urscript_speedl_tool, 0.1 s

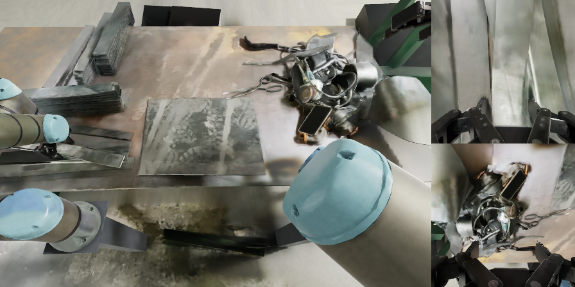R 485 313 506, -3 88 48, -100 -3 -1, 88. L -585 726 391, -1 100 -5, -19 -5 -98, 68. Camera 747, 1 87 50, 100 -1 0

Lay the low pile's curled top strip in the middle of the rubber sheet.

speedl(in_tool([0.000, 0.000, 0.000, 0.00, 0.00, 0.00]), a=5) # right
rq_move(0) # right
speedl(in_tool([0.000, 0.000, 0.000, 0.00, 0.00, 0.00]), a=5) # left
rq_move(174) # left
